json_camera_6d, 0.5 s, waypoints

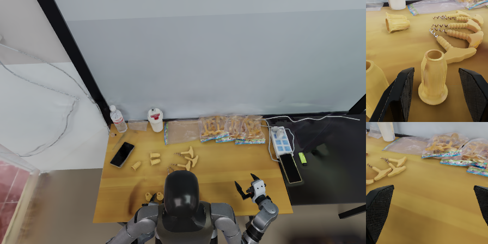R 282 265 987, -40 -57 72, 91 -34 23, 82. L -118 380 1094, 22 -68 70, 98 17 -14, 45. Camera 1152, -2 -57 -82
{"right": {"position": [0.282, 0.265, 0.987], "rotation": [-0.114, -0.748, -0.654, 0.911, -0.341, 0.231], "gripper": 0.082}, "left": {"position": [-0.118, 0.380, 1.094], "rotation": [0.029, -0.713, -0.701, 0.975, 0.174, -0.136], "gripper": 0.045}}

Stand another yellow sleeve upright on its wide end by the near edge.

{"right": {"position": [0.282, 0.265, 0.987], "rotation": [-0.115, -0.748, -0.654, 0.911, -0.342, 0.230], "gripper": 0.082}, "left": {"position": [-0.118, 0.334, 1.068], "rotation": [0.078, -0.725, -0.685, 0.949, 0.263, -0.171], "gripper": 0.046}}
